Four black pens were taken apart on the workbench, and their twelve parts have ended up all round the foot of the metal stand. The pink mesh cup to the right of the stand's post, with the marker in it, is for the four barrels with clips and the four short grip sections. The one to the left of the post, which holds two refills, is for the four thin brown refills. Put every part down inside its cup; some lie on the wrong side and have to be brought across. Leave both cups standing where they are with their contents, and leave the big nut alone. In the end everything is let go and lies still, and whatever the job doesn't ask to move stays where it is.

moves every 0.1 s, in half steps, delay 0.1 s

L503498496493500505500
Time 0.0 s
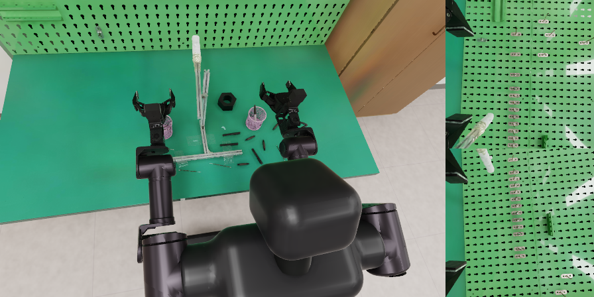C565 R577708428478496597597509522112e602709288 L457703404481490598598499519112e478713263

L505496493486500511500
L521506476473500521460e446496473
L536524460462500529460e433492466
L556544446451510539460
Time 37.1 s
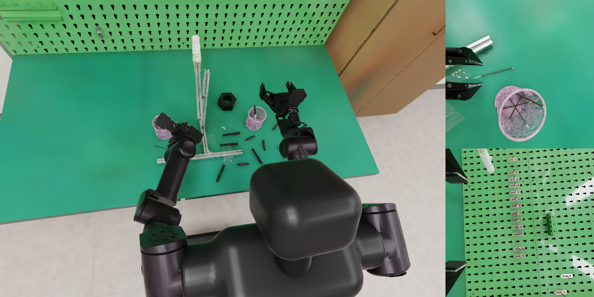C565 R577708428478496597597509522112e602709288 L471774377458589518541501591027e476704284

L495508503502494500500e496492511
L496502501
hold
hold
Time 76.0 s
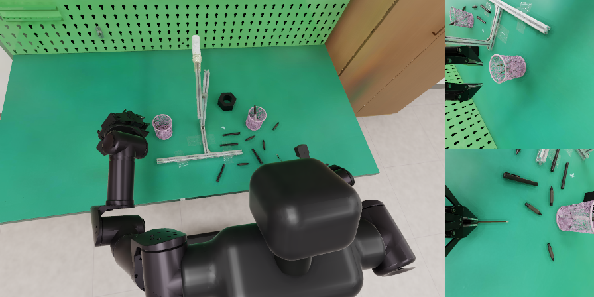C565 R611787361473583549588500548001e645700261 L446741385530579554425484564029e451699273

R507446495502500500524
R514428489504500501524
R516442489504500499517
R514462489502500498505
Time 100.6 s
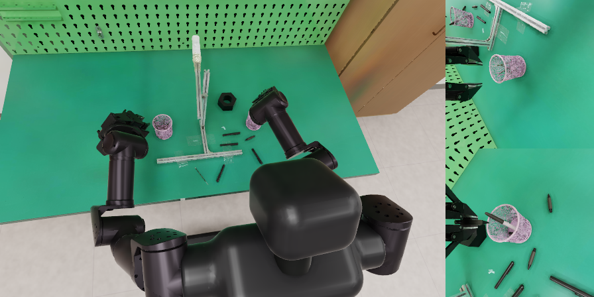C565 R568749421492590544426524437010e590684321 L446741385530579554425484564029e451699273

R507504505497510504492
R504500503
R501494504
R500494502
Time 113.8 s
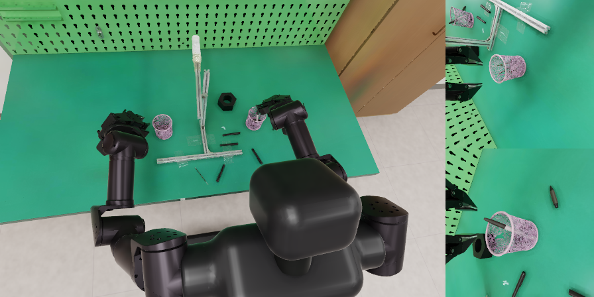C565 R576752424477579557422520441039e603693314 L446741385530579554425484564029e451699273

R553506459521428423500
R556510462517428422500
R552514463515428422500
R555520468512430421500
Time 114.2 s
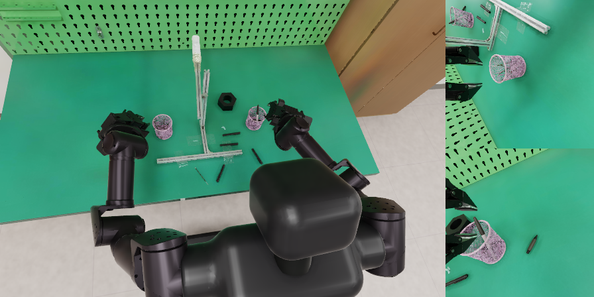C565 R586753416491579561493561421039e625693308 L446741385530579554425484564029e451699273

R553526470508430420500
R551530481505430422500
R547536487501432421500e529470510
R545546497499438422500e504478519
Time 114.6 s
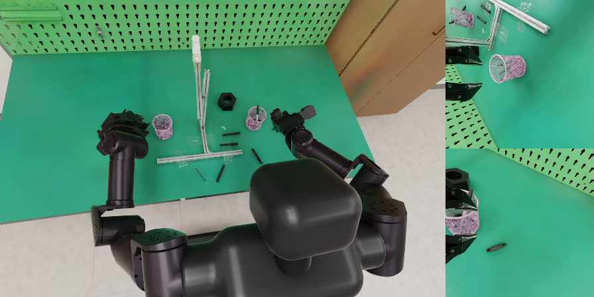C565 R594760410504577563565546440039e635687309 L446741385530579554425484564029e451699273

R538556501496442428500
R528550512495452442500
R516542522495462454500
R506528520498476469500
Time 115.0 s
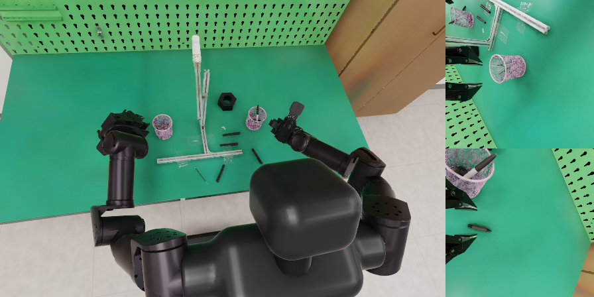C565 R600771411514576564593511466039e633684313 L446741385530579554425484564029e451699273

R501516515500486482500
R500506508500494492500
R501500504
R499496504
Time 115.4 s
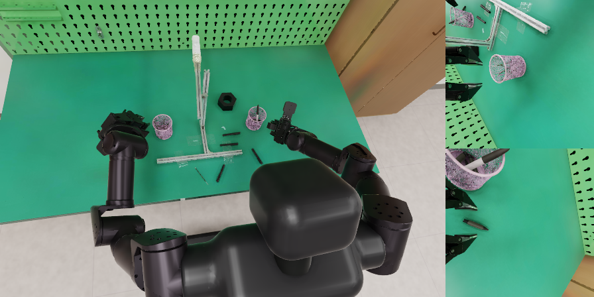C565 R601775412517575564597500474039e628684316 L446741385530579554425484564029e451699273

hold
hold
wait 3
R501514504
R504528511
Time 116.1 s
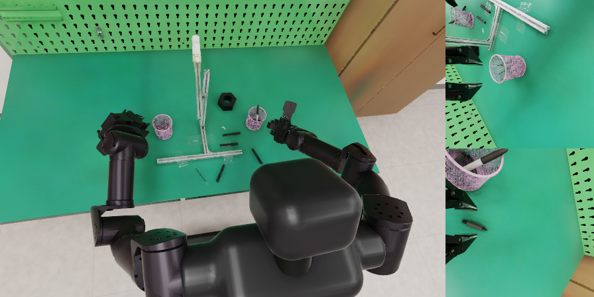C565 R601775413517575564597500474039e626684316 L446741385530579554425484564029e451699273

R503542515
R503548517
R502542513
R500534510
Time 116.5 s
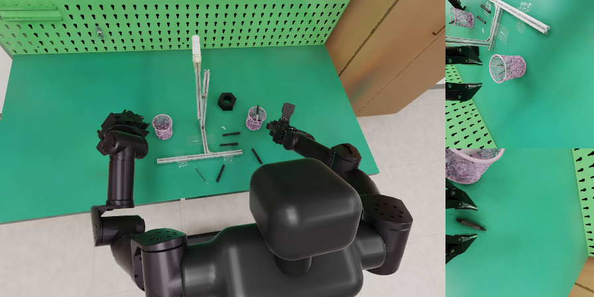C565 R602784416517575564597500474039e615687318 L446741385530579554425484564029e451699273

R498522508
R497514506
R497506504500498500461
R498500502500498500461e500500500
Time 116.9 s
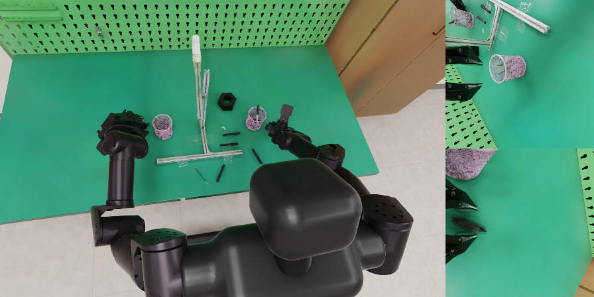C565 R602787418518574564597499474027e605688318 L446741385530579554425484564029e451699273

R498500498500498502474
R498502498500500502492
R502502498500500500492
R500502498500500500492
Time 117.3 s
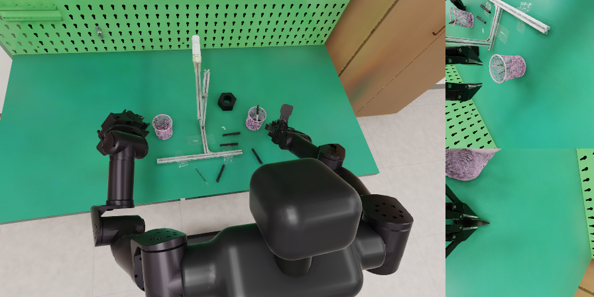C565 R602787418517575565597500475010e606688318 L446741385530579554425484564029e451699273

hold
hold
hold
hold
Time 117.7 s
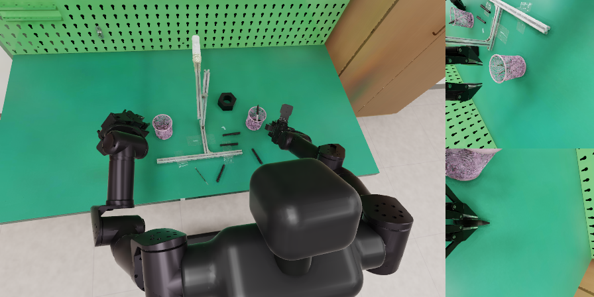C565 R602787418517574565597500475010e608688318 L446741385530579554425484564029e451699273

R500488500500502502492
R500474500
R499448504504516521492
R497430506507530538492
R490418510506542552492
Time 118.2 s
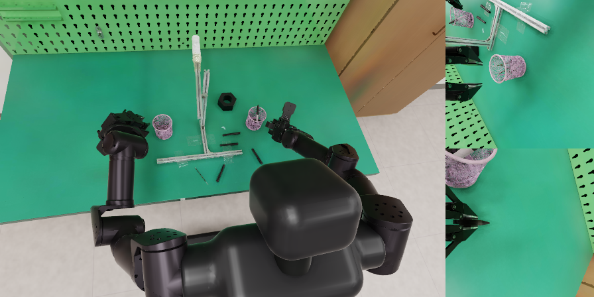C565 R601778418514576564592514464010e619687317 L446741385530579554425484564029e451699273

R480414510506552564492
R469416512505556570492
R464426509501558569492
R457434512496560571492
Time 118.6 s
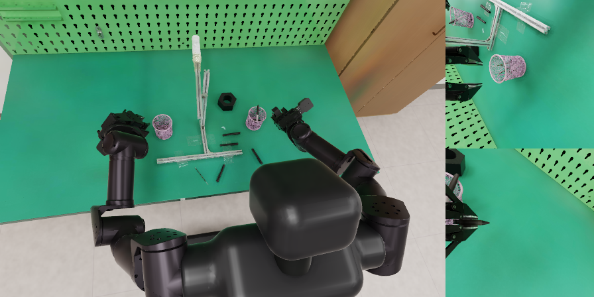C565 R596763420503578563560548437010e628687313 L446741385530579554425484564029e451699273

R449438512494562572492e465536481
R442444513492562572492e443536487
R436452512489564575492
R434456514483564574492
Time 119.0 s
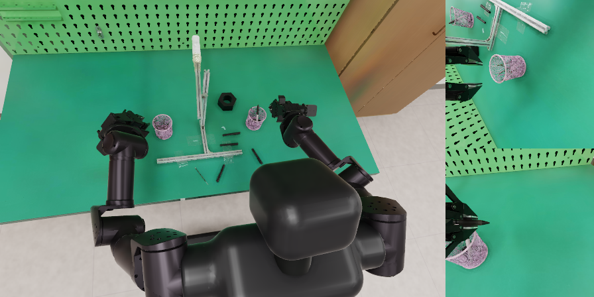C565 R586750423489579560487559420010e619693311 L446741385530579554425484564029e451699273

R429456517481564574492
R427470518480562569492
R429482517477562567492
R445504510479552557492
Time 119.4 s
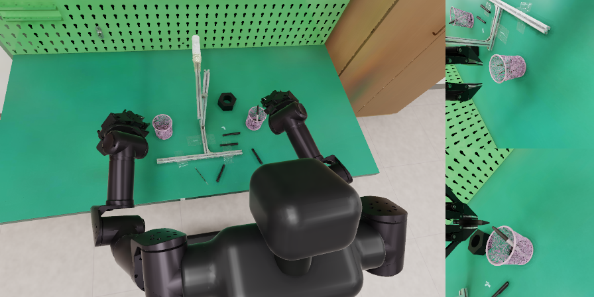C565 R574746425476580556429525434010e603693314 L446741385530579554425484564029e451699273

R460518506483540546492
R482526498486526528492e489484514
R492518498491516517492e504490511
R506506503497506506492
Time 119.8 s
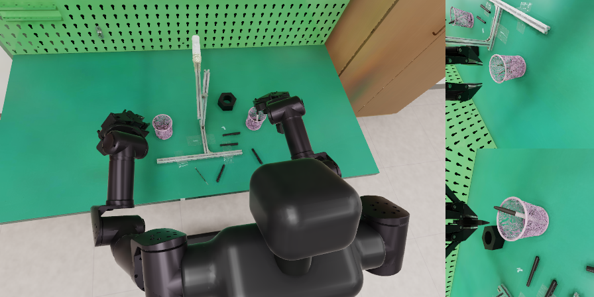C565 R568750425469578554414501450010e596690316 L446741385530579554425484564029e451699273

hold
R500496502
R500496502
R500496502
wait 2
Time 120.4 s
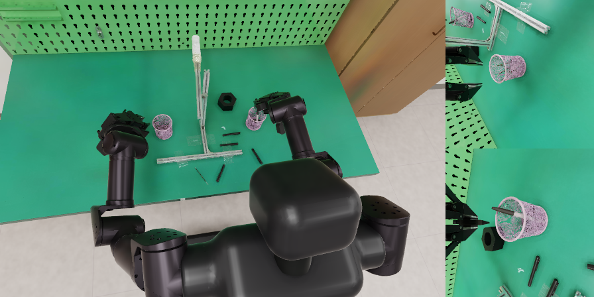C565 R569750425469578554413500450010e596690317 L446741385530579554425484564029e451699273

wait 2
R502500500
R502502498
R505530495
R506558491
R509576483
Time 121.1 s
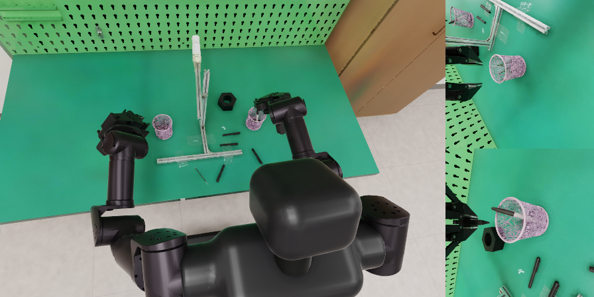C565 R569753426468578555413500450010e596690317 L446741385530579554425484564029e451699273

R505572483
R503558486
R502548488
R501532494
